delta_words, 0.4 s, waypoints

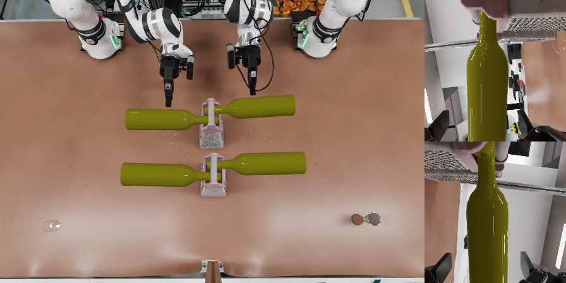R -161 836 424, 1 0 -100, 13 -99 0, 89. L 154 836 474, 2 0 -100, 13 99 0, 89. Camera 1061, 0 95 31, 100 0 0

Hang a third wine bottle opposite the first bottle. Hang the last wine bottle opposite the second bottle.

L left 1 down 1 near 1 tipaway 0
